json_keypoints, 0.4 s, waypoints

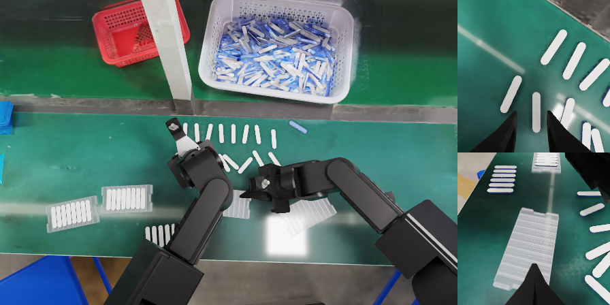R 495 10 42, -1 81 -58, 100 1 0, 0. L 591 126 43, 37 19 -91, 44 -90 -1, 29. Camera 354 59 896, 28 -3 -96, -10 -99 0
{"right": {"points": [495.5, -87.6, 111.3, 484.6, 10.1, 41.8, 504.6, 10.3, 41.8]}, "left": {"points": [546.8, 103.4, 152.1, 602.0, 104.6, 42.8, 580.6, 148.2, 43.3]}}

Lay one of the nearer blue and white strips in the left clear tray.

{"right": {"points": [495.5, -87.6, 110.9, 484.7, 10.0, 41.1, 504.7, 10.2, 41.2]}, "left": {"points": [548.8, 98.6, 120.4, 603.4, 99.6, 10.7, 581.3, 143.6, 11.2]}}
